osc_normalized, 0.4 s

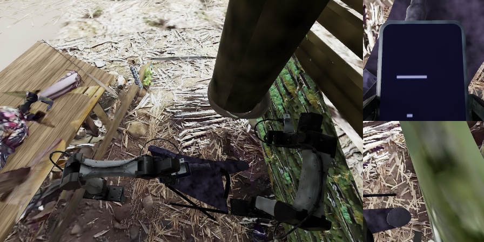R 271 -436 703, 47 3 -88, 3 -100 -2, 98. L 119 17 537, 25 -43 -87, -94 -33 -11, 81. Camera -94 -20 1378, 52 4 -85, 10 -99 2

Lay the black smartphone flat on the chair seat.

[0.000, 0.000, 0.000, 0.000, 0.000, 0.000, -1.00, -0.153, -0.458, -0.380, -0.110, -0.003, -0.530, 0.20]
